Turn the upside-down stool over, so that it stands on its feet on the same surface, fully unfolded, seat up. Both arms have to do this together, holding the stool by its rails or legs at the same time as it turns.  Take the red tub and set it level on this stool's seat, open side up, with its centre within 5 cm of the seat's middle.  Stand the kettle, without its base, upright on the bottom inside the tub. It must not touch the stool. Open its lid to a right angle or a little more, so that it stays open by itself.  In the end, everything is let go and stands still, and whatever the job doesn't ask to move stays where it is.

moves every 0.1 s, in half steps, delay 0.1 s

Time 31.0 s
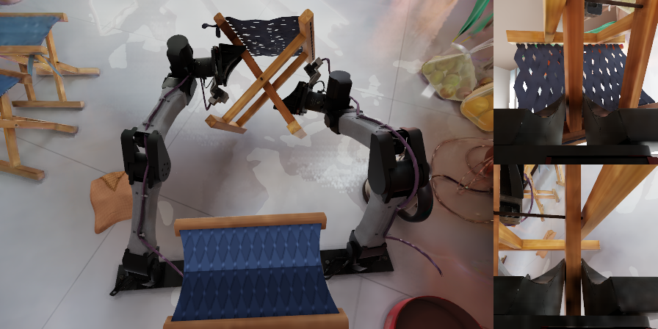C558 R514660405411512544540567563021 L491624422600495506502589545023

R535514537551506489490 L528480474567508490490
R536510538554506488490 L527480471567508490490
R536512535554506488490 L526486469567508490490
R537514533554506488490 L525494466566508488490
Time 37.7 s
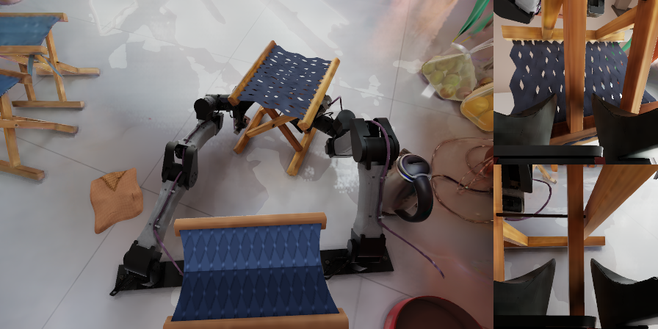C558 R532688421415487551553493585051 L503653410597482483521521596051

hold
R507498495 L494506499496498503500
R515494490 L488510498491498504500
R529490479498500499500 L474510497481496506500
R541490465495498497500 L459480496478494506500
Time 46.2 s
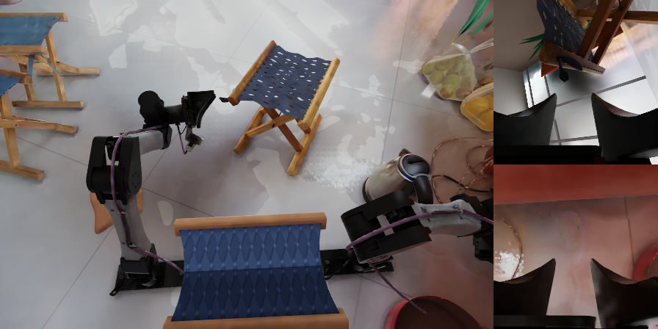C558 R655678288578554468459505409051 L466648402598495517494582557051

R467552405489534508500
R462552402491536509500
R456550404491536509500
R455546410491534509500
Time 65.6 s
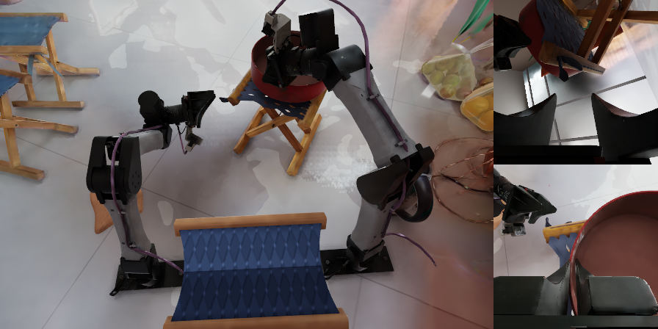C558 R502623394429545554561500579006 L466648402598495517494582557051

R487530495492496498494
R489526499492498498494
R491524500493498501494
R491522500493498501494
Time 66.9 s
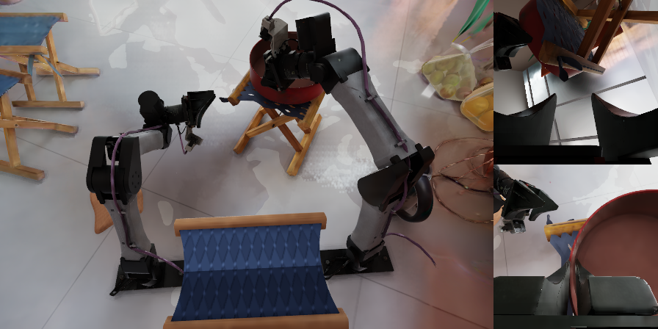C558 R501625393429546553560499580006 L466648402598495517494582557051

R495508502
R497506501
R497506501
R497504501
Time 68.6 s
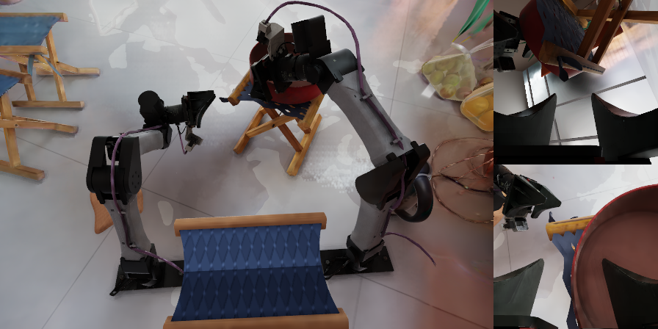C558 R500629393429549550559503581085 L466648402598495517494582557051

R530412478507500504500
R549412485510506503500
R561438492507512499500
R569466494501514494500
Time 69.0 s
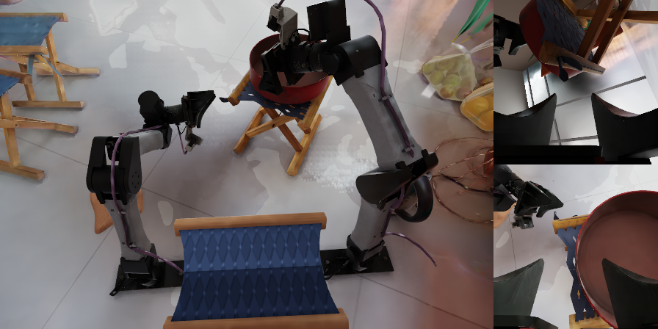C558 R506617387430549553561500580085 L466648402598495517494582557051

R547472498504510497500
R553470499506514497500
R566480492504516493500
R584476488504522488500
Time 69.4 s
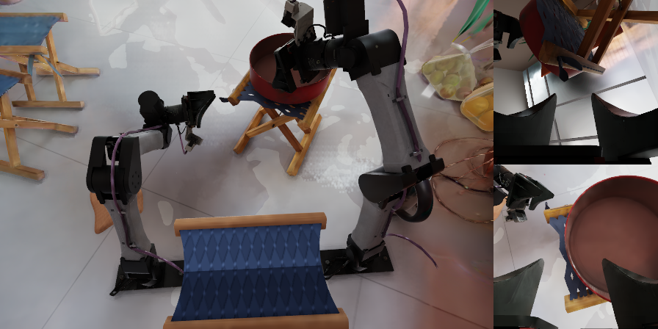C558 R515615386436552556566499575085 L466648402598495517494582557051

R562470490507516492500
R562476490505516491500
R571492491499518488500
R585502489497522485500
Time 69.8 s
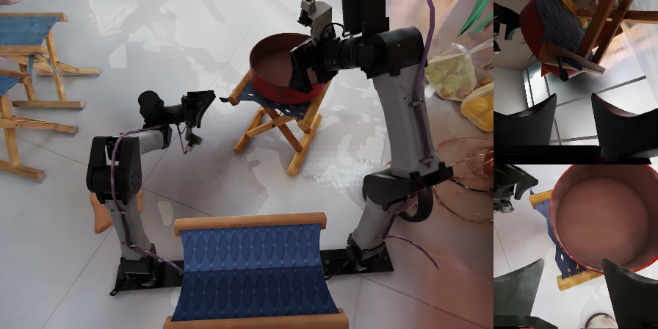C558 R528614383447558561573495568085 L466648402598495517494582557051

R585512494495522484500
R582522492492522482500
R572534493487518482500
R565554501478516481500
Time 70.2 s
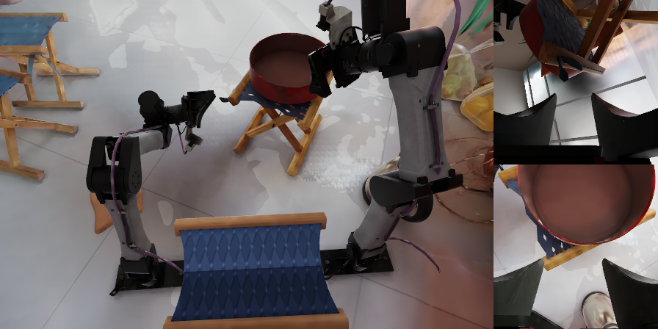C558 R540615381458564564579491561085 L466648402598495517494582557051

R563566505475516484500
R554566509474514486500
R552574505470512488500
R551576507470512488500
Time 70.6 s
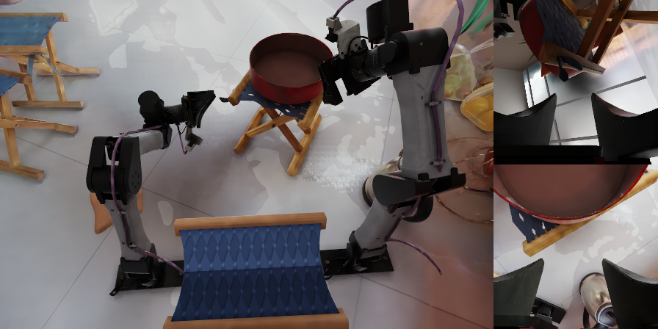C558 R550623379470575559583490555085 L466648402598495517494582557051

R549580506469512490500
R552578501470512493500
R559578496469514495500
R562574490468514496500
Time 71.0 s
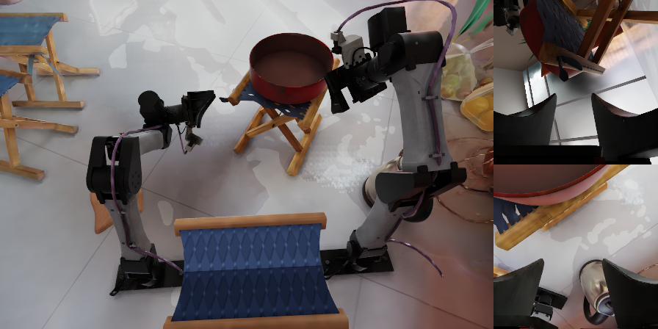C558 R559634378477584549586494550085 L466648402598495517494582557051

R565562481471516498500
R568552475478516499500
R571548470479516500500
R546526477488510501500
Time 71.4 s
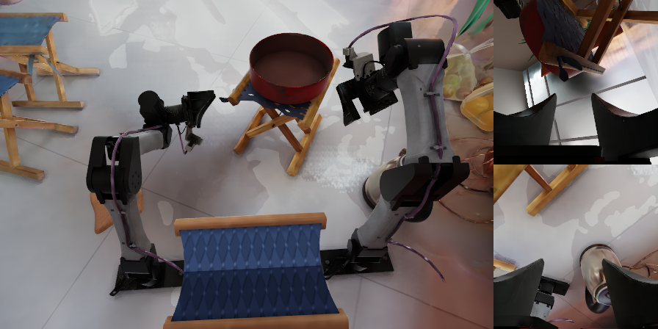C558 R571644375484591537591499542085 L466648402598495517494582557051

R546516473493510501500
R553516465493512501500
R569520460492518502500
R546514473496512503500
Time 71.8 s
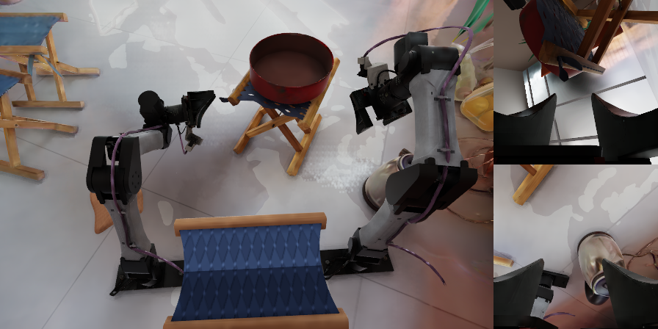C558 R581648370488594533594500534085 L466648402598495517494582557051

R545514472496510503500
R551516468496512503500
R564520462495516502500
R543514475496510503500
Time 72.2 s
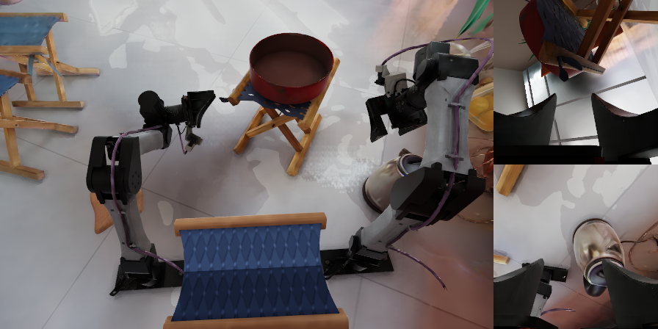C558 R592651362492595531597500524085 L466648402598495517494582557051

R541518474496510503500
R547524468494512503500
R555528461492514502500
R542522473494510503500
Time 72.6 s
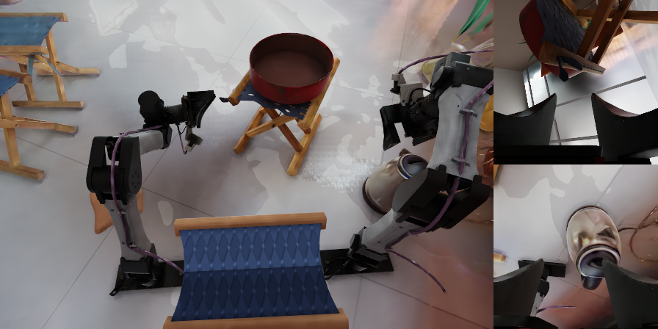C558 R599653357494596528598501518085 L466648402598495517494582557051

R535518478496508503500
R530516482497506501500
R528516481497506501500
R522514485497506501500
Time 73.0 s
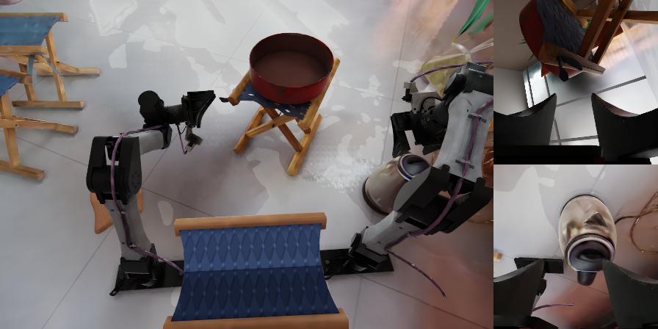C558 R605656353496596526599501513085 L466648402598495517494582557051

R518512487497506501500
R516510491
R515508492499504502500
R515508492499504502500
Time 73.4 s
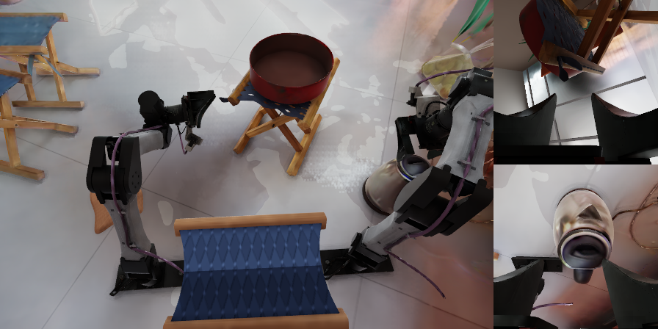C558 R608657350497597525599501510085 L466648402598495517494582557051

R516508491499506502500
R514508491
R509506496
R504504500
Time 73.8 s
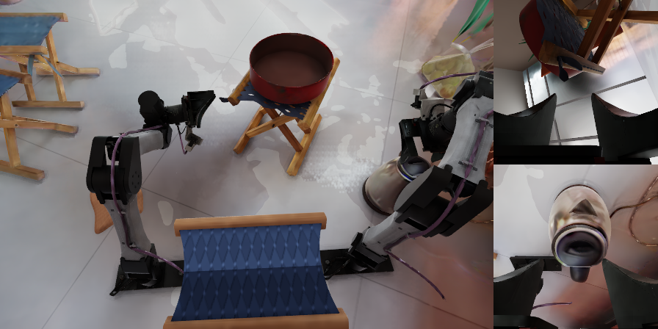C558 R610658349497597524600501508085 L466648402598495517494582557051

R502504501
R502504501
R502504501
hold
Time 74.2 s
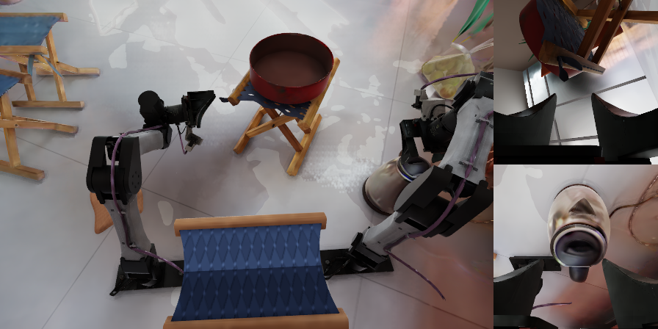C558 R611658349497597524600501507085 L466648402598495517494582557051

hold
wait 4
R506510506
R513516509
R514518508
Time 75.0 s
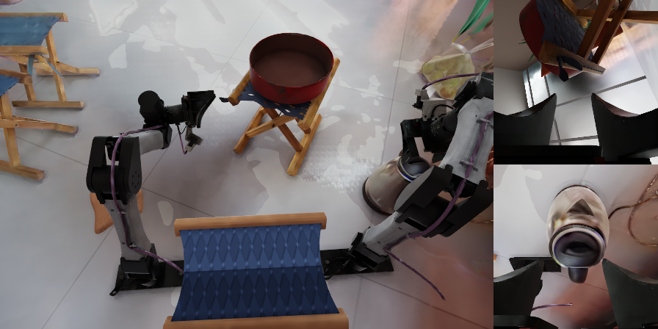C558 R611659349498597525600501507085 L466648402598495517494582557051

R506522506
R503526504
R501522503
R499520502
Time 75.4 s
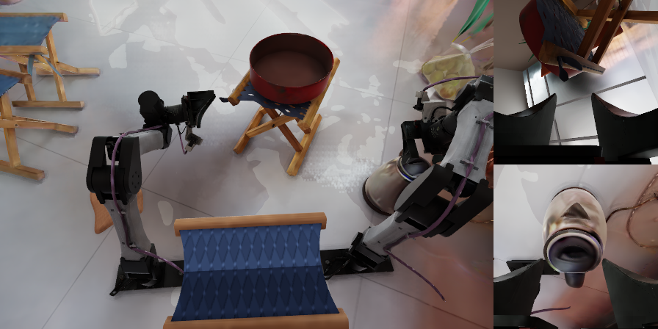C558 R613661350498597525600501507085 L466648402598495517494582557051

R501520503
R500522500
R500518500
R498510499
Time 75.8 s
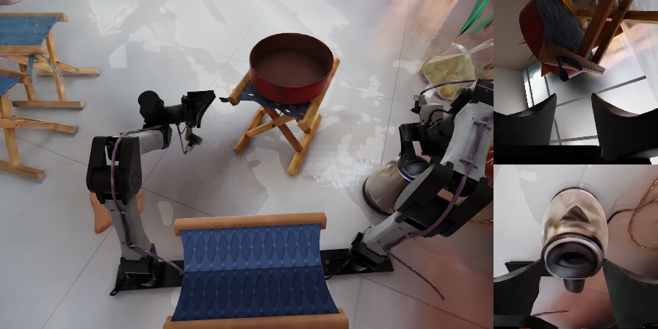C558 R613664350497597525600501507085 L466648402598495517494582557051

R498510499
R498510499
R498510499
R498510499
R498510499
R498510499
R498510499
R496510498496500503480
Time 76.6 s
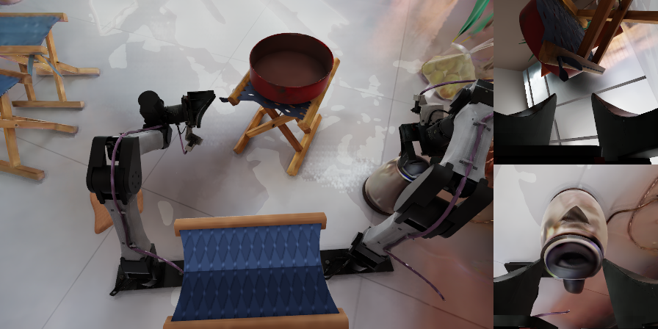C558 R613664350498597526600500507085 L466648402598495517494582557051

R498510499496498503480
R498510499496500503487
R499510497496500503487
R499510497496500503487
R499510497
R499510497
R499510497
R499510497
R498510499
R499510497
R499510497
R499510497
R497502496504500502490
R497492496512500502490
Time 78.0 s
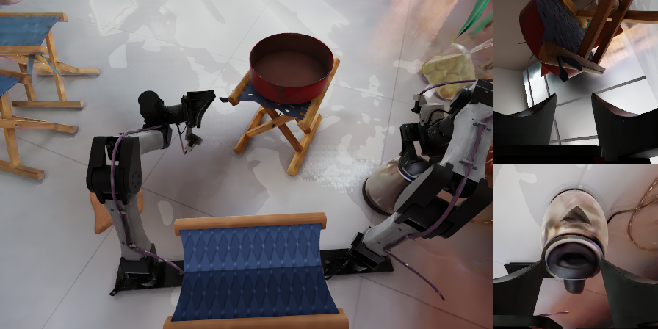C558 R613664350498596526600500507079 L466648402598495517494582557051

R498488495525500504490
R499484493534498505490
R498486492529510504490
R497490494520520504490
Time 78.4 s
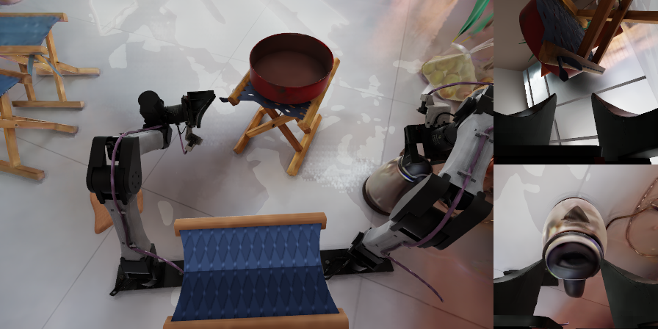C558 R613662349497591542600500506079 L466648402598495517494582557051

R498492495512530502490
R498494495508540502490
R497494496508546502490
R498494495505550503490
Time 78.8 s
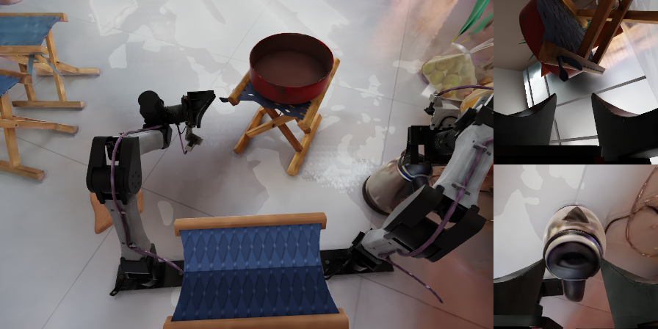C558 R613661349503588548600500495079 L466648402598495517494582557051

R499494490505554503490
R498492492505554503490
R495492493506554501490
R497492494506554501490
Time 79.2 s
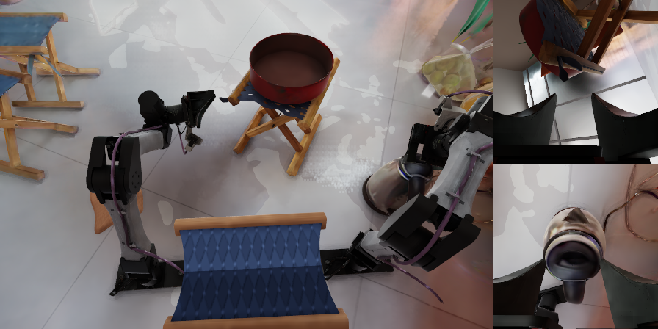C558 R614661349514586549596500473079 L466648402598495517494582557051

R496490495507554499490
R498490495508554498490
R498488495508554498490
R500488496509556496490
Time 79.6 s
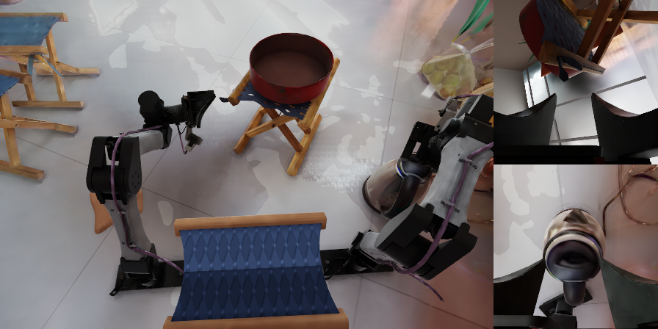C558 R613662348527585546587500450079 L466648402598495517494582557051

R502486496510556494490
R504486497510556494490
R505482496513550489490
R506480494518546483490
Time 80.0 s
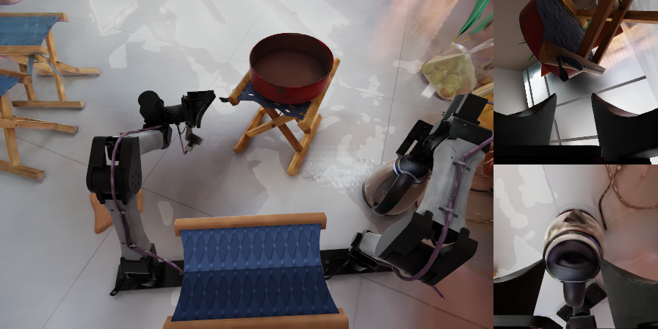C558 R612662348536583542576500435079 L466648402598495517494582557051

R505476491525534475490
R504474488528524470490
R502476488529518468490
R500478487529516468490
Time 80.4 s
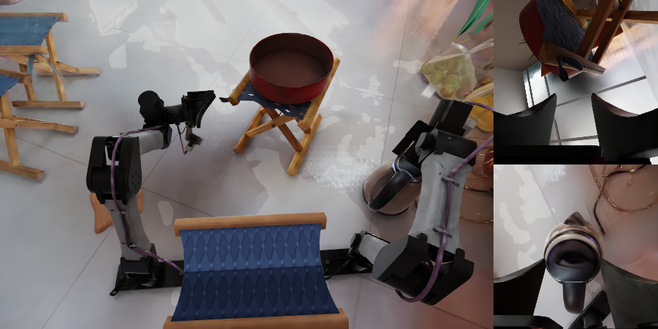C558 R612659348553570548568500427079 L466648402598495517494582557051

R500480487526514469490
R500482484526514469490
R500484484526512469490
R500484484526512469490
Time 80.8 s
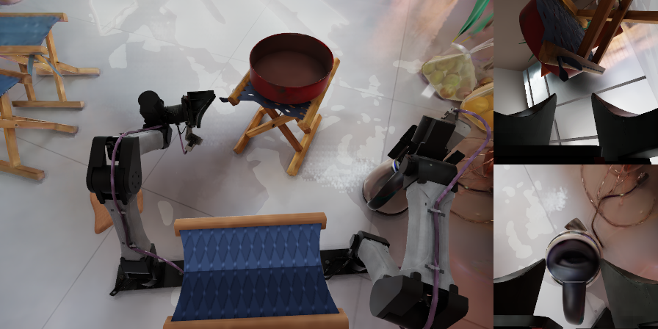C558 R610657347563553556567500426079 L466648402598495517494582557051

R498488483525510470490
R498490483523510469490
R497490480525510470490
R497490480525510470490
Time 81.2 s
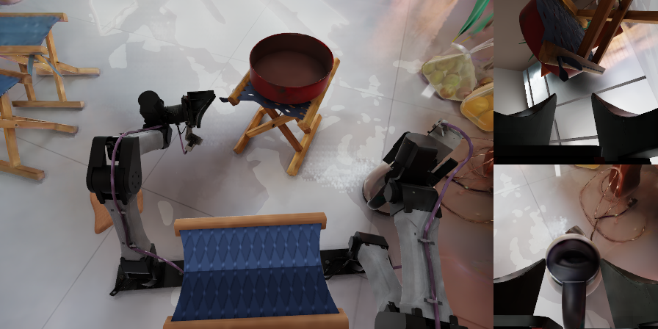C558 R609656346571531563567500425079 L466648402598495517494582557051

R496492478525510470490
R494494477523510469490
R494496477522510471490
R494498477520510475490
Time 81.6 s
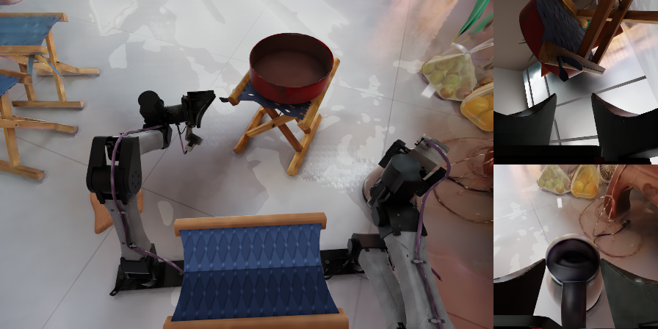C558 R607654344575507566566500425079 L466648402598495517494582557051

R499500477515510481490
R500502479510508485490
R501502485505506491490
R503502486499506497490
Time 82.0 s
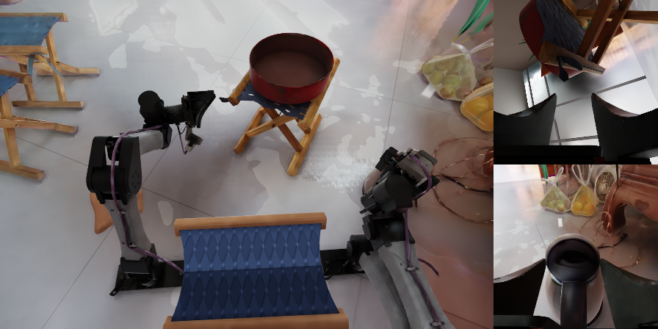C558 R606654343575490565566500425079 L466648402598495517494582557051

R504502488498508499490
R504502488499508502490
R504502488497508501490
R506502489497506501490
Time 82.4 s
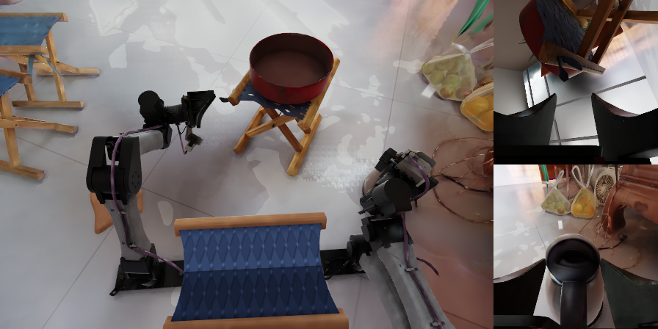C558 R605654343575489565566500424079 L466648402598495517494582557051

R506502489497506501490
R505500491499506502490
R505500491499506502490
R507500492499506502490
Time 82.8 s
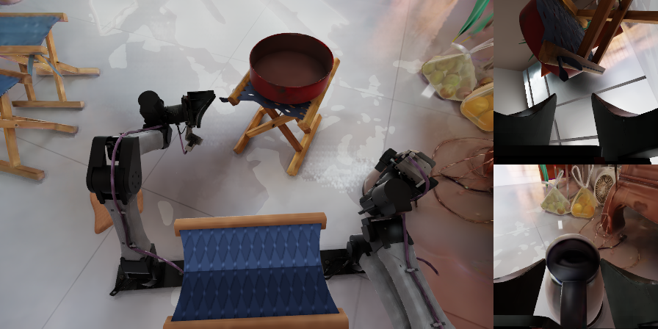C558 R605654343575489565565500424079 L466648402598495517494582557051

R507500492499506502514
R506500494499506502508
R506498494500506500506
R502492496
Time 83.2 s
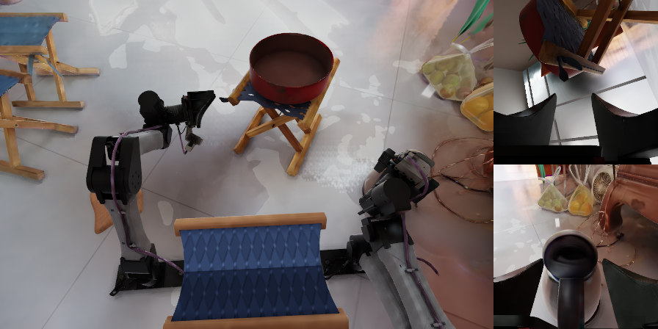C558 R606655342576491564564498423086 L466648402598495517494582557051

R501492498
R500494500
R495494497
R489494494
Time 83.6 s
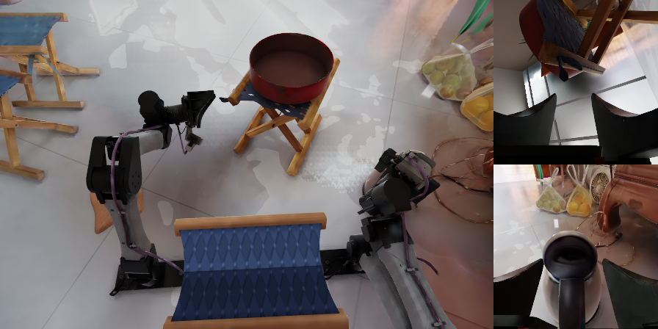C558 R606654341577490563563499422086 L466648402598495517494582557051

R487496491
R485494490
R489496492
R493498496
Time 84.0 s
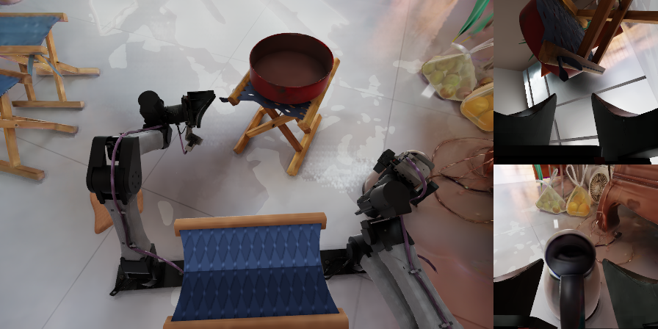C558 R604654340578490562562500422086 L466648402598495517494582557051

R496500500
R494500503
R492500507500492500500
R492500507500492500500
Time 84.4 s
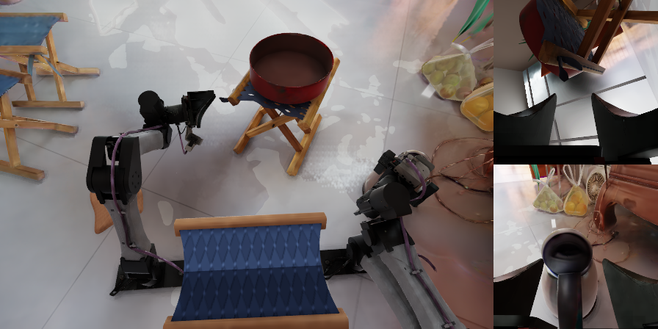C558 R604654339579490561561499421086 L466648402598495517494582557051

R493498508502494501500
R494496506504494500500
R494496506504494500500
R494498506
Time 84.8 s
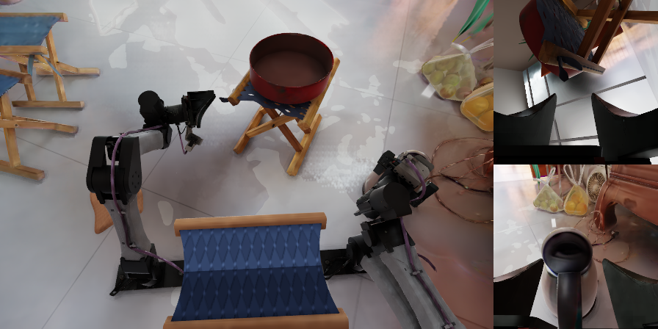C558 R604654339579490561561499421086 L466648402598495517494582557051

R497502505
R498502504
hold
hold
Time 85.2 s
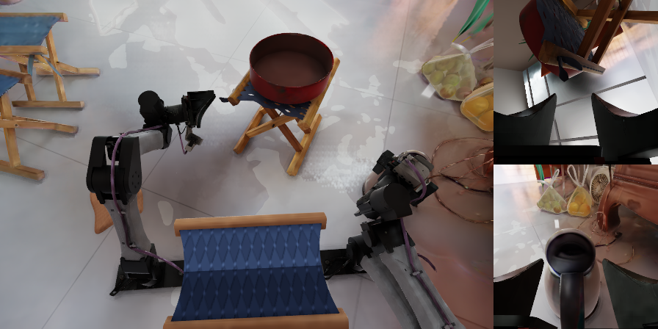C558 R604653339577490563563499423086 L466648402598495517494582557051

hold
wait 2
R501480498496500503473
R501460498495498504473
R502424501496496512485
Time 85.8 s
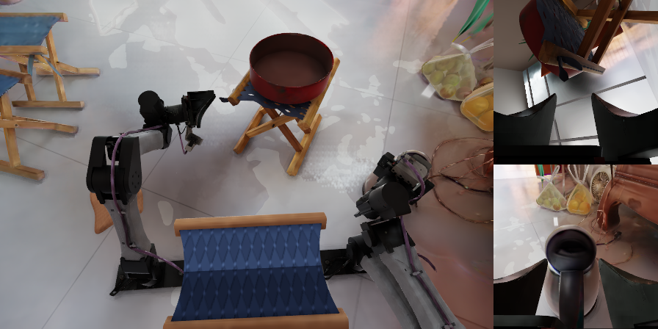C558 R603655339577492564564495423067 L466648402598495517494582557051

R503396504500496516500
R514406517496498525500
R526422528492500532500
R529448538488498539500
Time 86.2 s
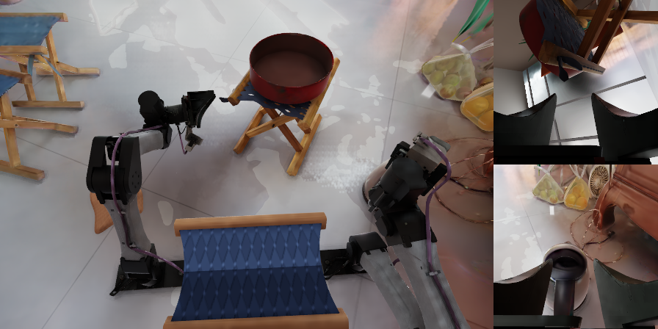C558 R606644339578505563563489423060 L466648402598495517494582557051

R527462546489494542500
R527476546488490543500
R528482545488490543500
R534492543488488543500
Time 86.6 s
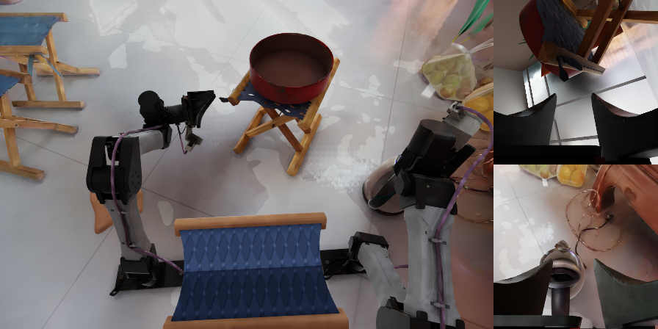C558 R614641342576531556562490422060 L466648402598495517494582557051

R539498541488488543500
R537512533486486543500
R530522528485484540500
R515532519490484527500
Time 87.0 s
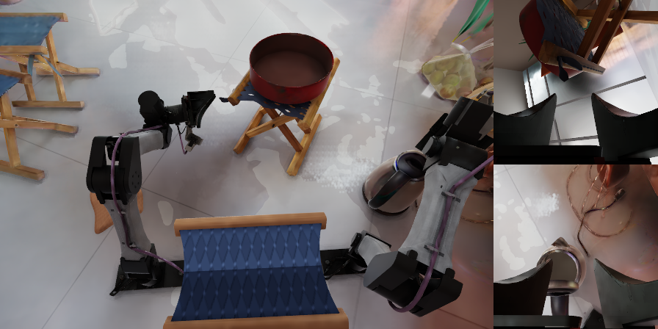C558 R623648346562561549564497423060 L466648402598495517494582557051

R507534517497486514500
R500528509499488506500
R501532503496494503500
R495512493
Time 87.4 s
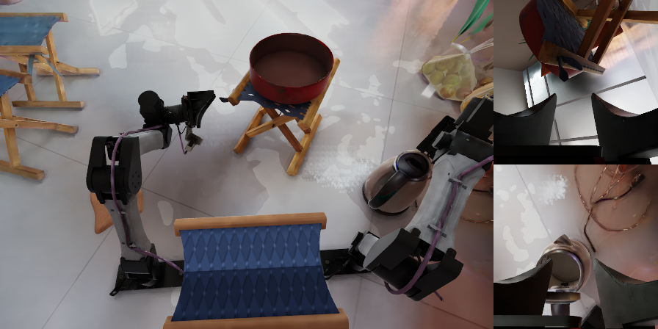C558 R623652349556565552567502426060 L466648402598495517494582557051

R490496485
R480486473
R474480468
R481480476
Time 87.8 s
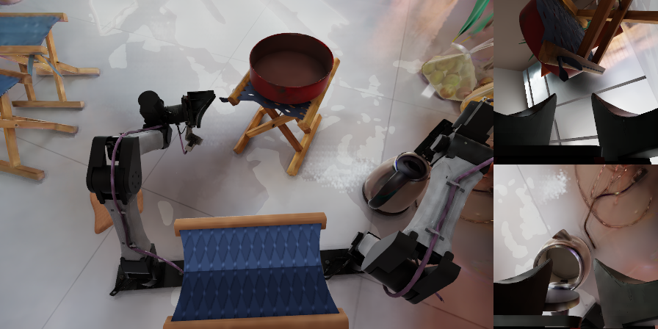C558 R621653346555566551567502426060 L466648402598495517494582557051

R483482482
R486486483
R485486481
R489488483
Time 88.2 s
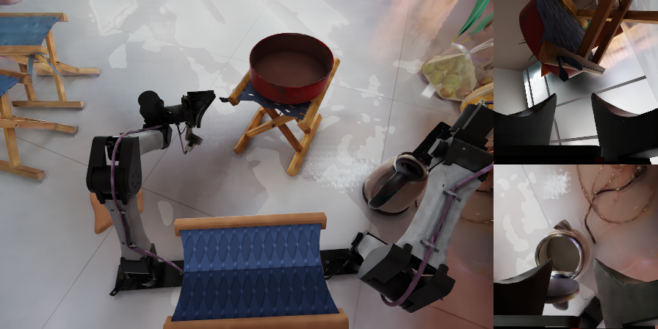C558 R617652343554566552569502427060 L466648402598495517494582557051

R494490486
R495492484
R493496483
R492496482
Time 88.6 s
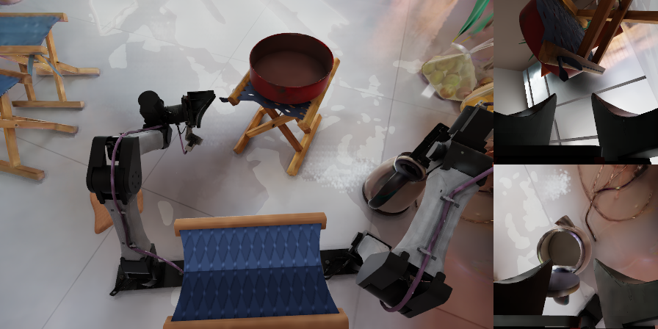C558 R615651342554566553569502428060 L466648402598495517494582557051

R493496483
R499500486497504496500
R503502490496504495500
R505502491495504497500
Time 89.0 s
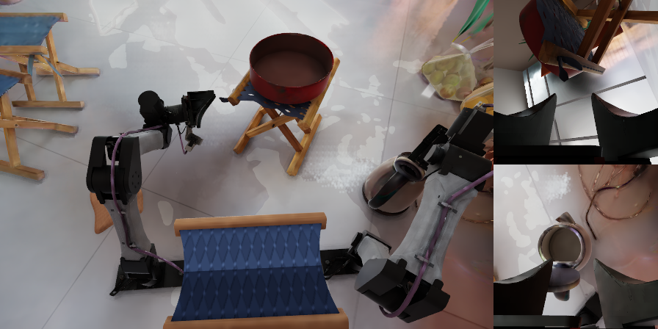C558 R614650340554565553569502428060 L466648402598495517494582557051

R504500493495504497500
R506500494
R505498496
R504498497
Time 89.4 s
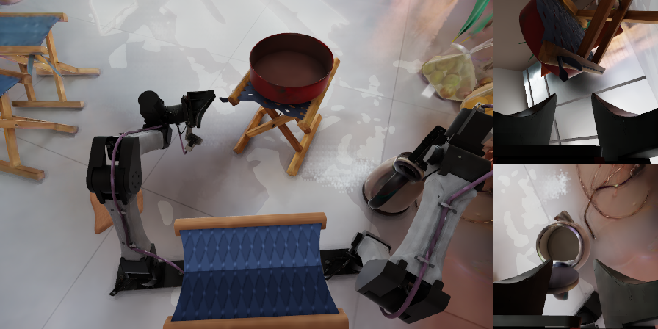C558 R614650340555565552568501427060 L466648402598495517494582557051

hold
hold
R502496501
R502494501
